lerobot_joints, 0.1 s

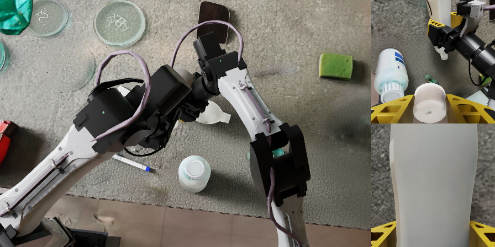R joints 28 136 112 -59 -33 -46, 384 31 47, -17 53 -83, 95 -15 -28, 56. L joints -43 97 111 -84 -1 -111, 269 42 276, 28 -22 -93, 88 -32 34, 28. Camera 53 -19 1049, 27 3 -96, 12 -99 0
{"right_j1.pos": 28.2, "right_j2.pos": 136.2, "right_j3.pos": 112.4, "right_j4.pos": -59.1, "right_j5.pos": -32.8, "right_j6.pos": -46.1, "right_grip.pos": 59, "left_j1.pos": -42.7, "left_j2.pos": 96.6, "left_j3.pos": 110.9, "left_j4.pos": -83.6, "left_j5.pos": -1.5, "left_j6.pos": -110.9, "left_grip.pos": 29}

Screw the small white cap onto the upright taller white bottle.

{"right_j1.pos": 25.8, "right_j2.pos": 130.9, "right_j3.pos": 109.9, "right_j4.pos": -57.7, "right_j5.pos": -42.1, "right_j6.pos": -18.5, "right_grip.pos": 45, "left_j1.pos": -41.1, "left_j2.pos": 98.9, "left_j3.pos": 115.8, "left_j4.pos": -87.4, "left_j5.pos": -2.8, "left_j6.pos": -111.5, "left_grip.pos": 15}
